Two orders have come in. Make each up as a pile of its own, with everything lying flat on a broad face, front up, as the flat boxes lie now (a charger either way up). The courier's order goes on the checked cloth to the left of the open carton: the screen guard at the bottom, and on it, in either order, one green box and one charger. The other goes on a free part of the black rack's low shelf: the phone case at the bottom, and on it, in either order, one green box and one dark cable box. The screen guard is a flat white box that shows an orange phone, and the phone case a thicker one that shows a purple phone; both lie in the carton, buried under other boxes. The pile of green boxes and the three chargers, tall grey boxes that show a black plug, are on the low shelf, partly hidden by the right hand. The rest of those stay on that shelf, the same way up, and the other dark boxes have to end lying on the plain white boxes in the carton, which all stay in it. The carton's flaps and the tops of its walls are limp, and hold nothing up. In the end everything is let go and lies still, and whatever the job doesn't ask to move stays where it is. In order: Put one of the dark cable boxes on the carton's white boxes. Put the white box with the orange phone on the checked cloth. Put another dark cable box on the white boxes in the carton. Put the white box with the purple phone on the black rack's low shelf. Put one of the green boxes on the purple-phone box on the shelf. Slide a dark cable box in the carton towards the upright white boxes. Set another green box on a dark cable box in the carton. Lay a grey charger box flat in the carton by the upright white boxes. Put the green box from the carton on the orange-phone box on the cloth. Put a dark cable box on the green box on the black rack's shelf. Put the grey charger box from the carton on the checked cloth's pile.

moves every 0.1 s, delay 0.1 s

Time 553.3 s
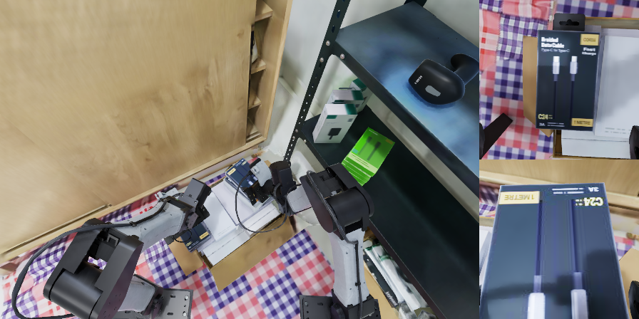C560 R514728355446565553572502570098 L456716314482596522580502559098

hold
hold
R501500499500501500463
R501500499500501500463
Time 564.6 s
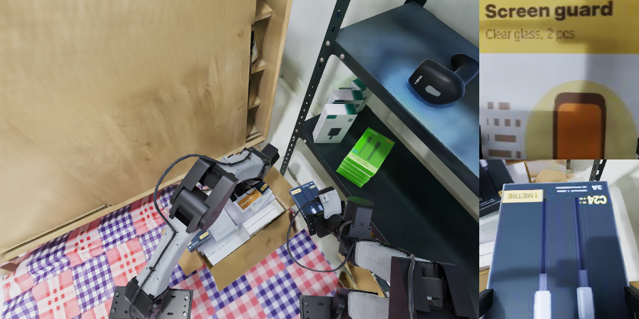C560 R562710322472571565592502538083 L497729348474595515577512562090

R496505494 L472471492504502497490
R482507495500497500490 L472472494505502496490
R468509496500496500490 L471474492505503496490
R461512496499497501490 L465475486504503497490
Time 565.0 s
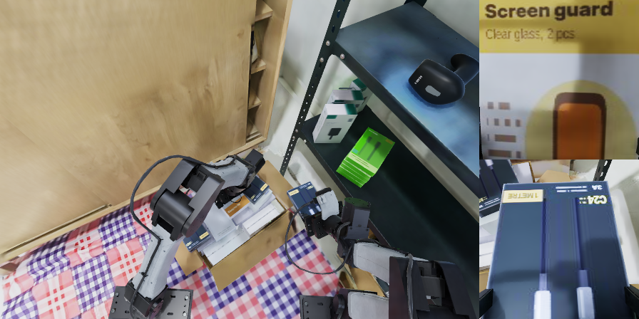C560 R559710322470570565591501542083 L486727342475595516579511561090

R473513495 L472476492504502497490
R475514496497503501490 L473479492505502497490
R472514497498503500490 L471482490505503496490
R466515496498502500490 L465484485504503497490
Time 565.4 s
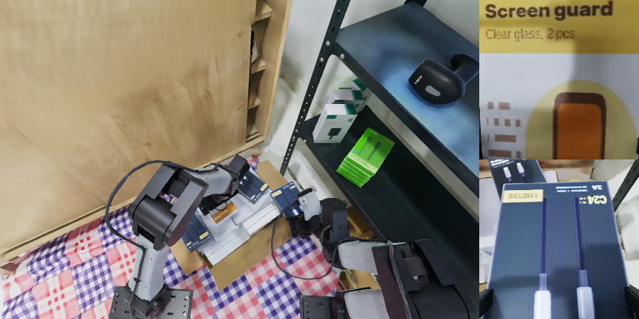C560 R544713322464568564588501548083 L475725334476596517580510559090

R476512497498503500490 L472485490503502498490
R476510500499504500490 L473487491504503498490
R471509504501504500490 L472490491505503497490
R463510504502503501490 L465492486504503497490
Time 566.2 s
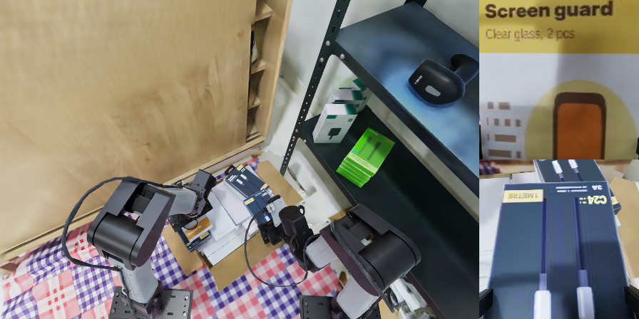C560 R525720320462570561585502552083 L456728323478596518582508557090

R471506507502503501490 L473498489503504499490
R472508508502503501490 L475501488502505499490
R469509509503503501490 L475503489502505498490
R462513508502501501490 L470507485501504498490
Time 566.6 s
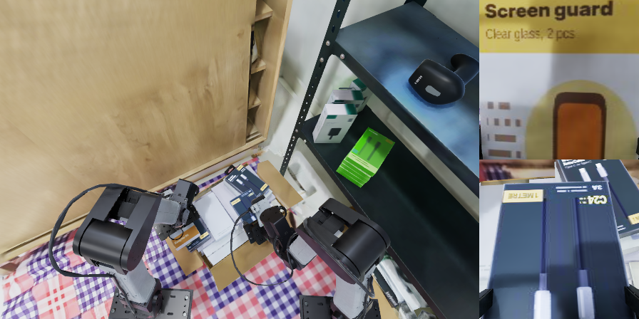C560 R514724321460569560584501554083 L446731317479596518583507555090

R470510507502502501490 L476505487501504498490
R471511509503502502490 L476505488502505498490
R469515509502502501490 L474507487502506498490
R464518510502500501490 L468510482501506498490
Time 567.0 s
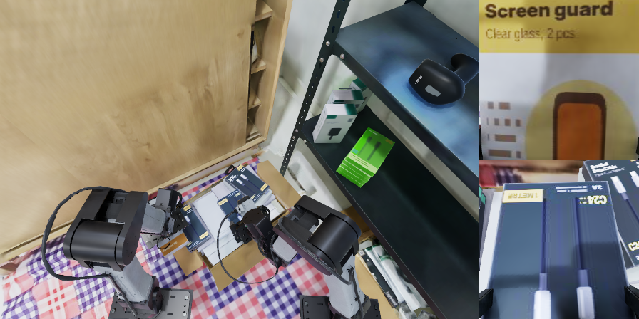C560 R503728322458568560583501556083 L436735312481596520583506555090

R471513508 L476509483499506498490
R473516509 L476509485500507498490
R471519511502501500490 L473510490503508498490
R466524512 L467511489503508498490
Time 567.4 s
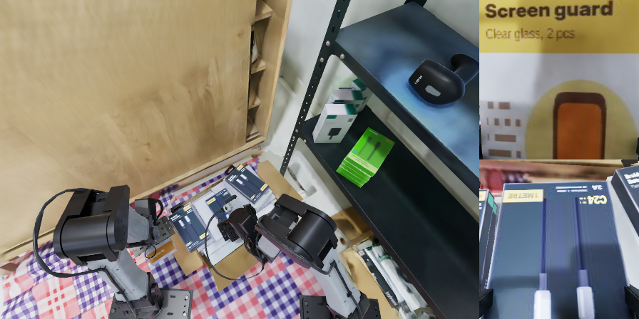C560 R492733325456567560582502558083 L426739307482596521584504555090

R477518508 L480508490501508498490
R490518507 L484511490501509498490
R499520508 L481514491503508498490
R502525510 L474519487502507498490
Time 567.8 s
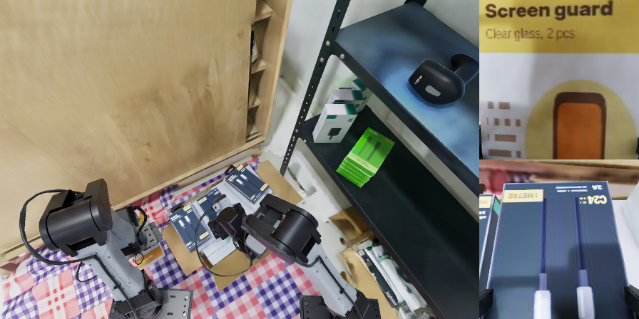C560 R485740328455566560581501559083 L415744303482596522585503553090

R502520509 L482514489501507498490
R501512509 L486519499503507499490
R499505510502502501490 L484524508505506500490
R498504511502501502490 L481532506505504499490
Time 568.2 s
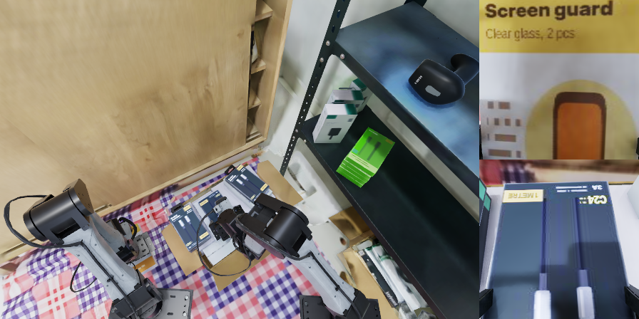C560 R486745329456567560581501558083 L409753298483596520586504551090

R500505509 L487522503504503499490
R501505506 L492524506504502499490
R500504504 L494528512504500500490
R498503503 L495536511504498500490
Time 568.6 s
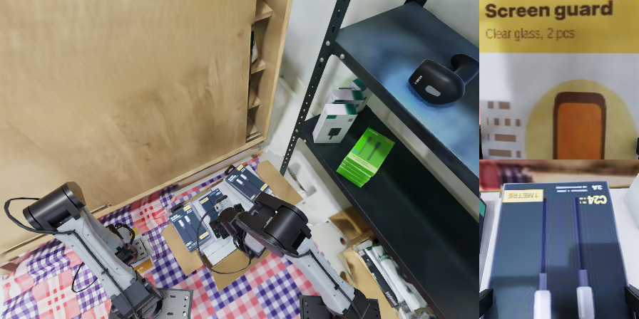C560 R486745330456566561582502557083 L406764298483597520586505550090

R499503504 L495525510504498500490
R499503504 L496525508503496500490
R499503504 L495529511503496501490
R499503504 L494536513504495501490
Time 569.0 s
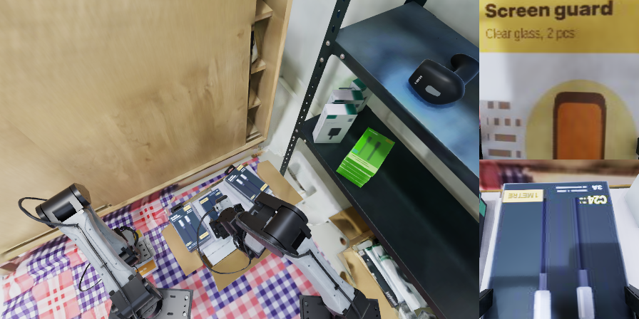C560 R486745330456566561582502557083 L405776299483596520585504552090

R499503504 L496526509503496501490
R500503503 L495525508503494501490
R500501502 L492527510503494502490
L492529511503494502490
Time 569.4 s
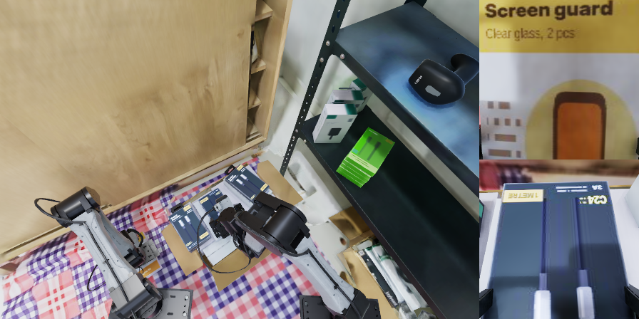C560 R486746331456566561582501557083 L405788299482596520583504556090

L493525509503494502490
L493514509503496502490
L491510511503497502490
L490508512503498502490
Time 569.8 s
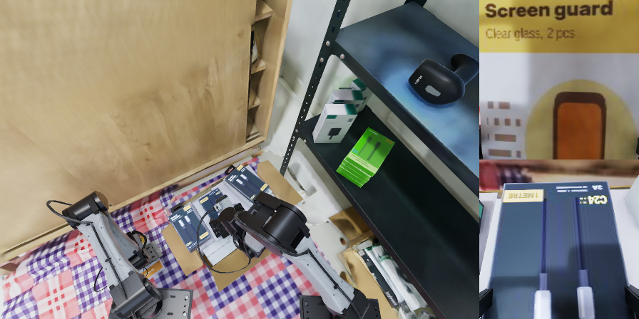C560 R486746331456566561582501557083 L405796299481596519581505558090

L491508512503499501490
L494507509
L495506508
L495506509
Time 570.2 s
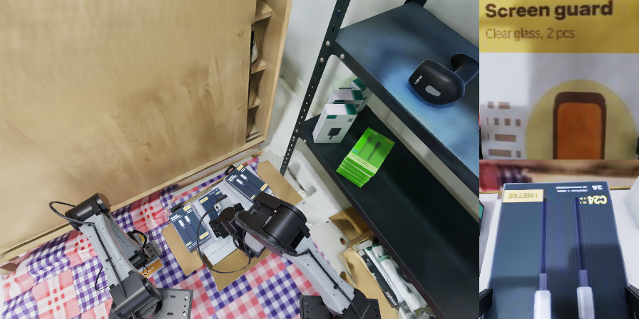C560 R486746331456566561582501557083 L404799301480596519581505559090

L494505509
L494505509
L495503508
L496500507
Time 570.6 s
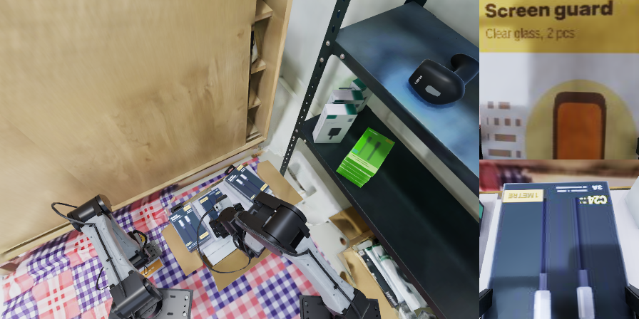C560 R486746331456566561582501557083 L403802302480596519581505559090

L496498507
L496497507
L496497507
L496497507
L496497507
L496497507
L496497507
L496497507
L497497506
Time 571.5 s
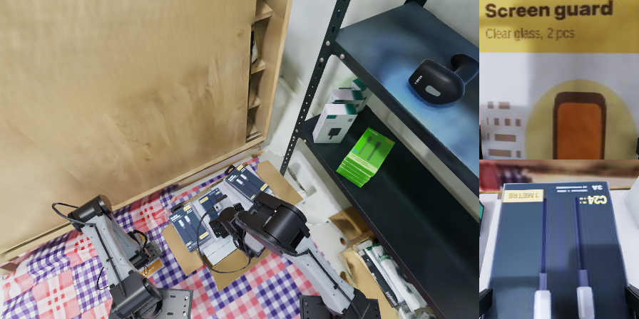C560 R486746331456566561582501557083 L403803302480596519580505559090

L497497506
L496497506
L496497506
L496497506
L497497505
L497497505
L497497505
L496497505
L496497505
R500506500 L496499505
R500511500 L496502505
R501511499500500499516 L497502504501501501514
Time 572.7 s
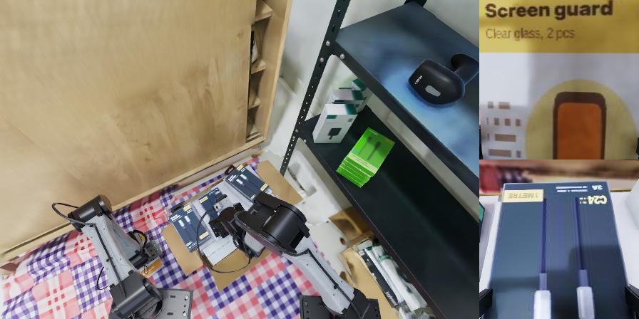C560 R485746331455565562582502557083 L402803302479596520580505559090

R503507497500500498516 L499502502501501500509
R501497499500500500512 L501499499500501500508
R501492499 L501496499
R501486498 L501490499
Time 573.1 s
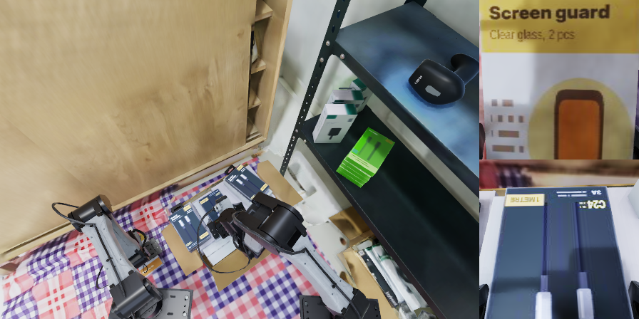C560 R486748331456565562582501557097 L401803304479595521580505559098

R501479498 L501484498
R501467498 L501474499
R501457499 L499467501
R513461497 L500460501501502500500
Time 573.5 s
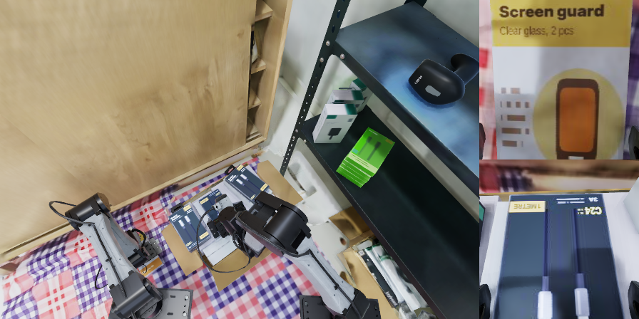C560 R486744331456566561582501557098 L402798303479596520580505559098

R525469495501498501500 L501456500501503500500
R536480492499497499500 L503454498501505499500
R527487491498496498500 L504466498501505499500
R523483490499494499500 L505467498501506499500
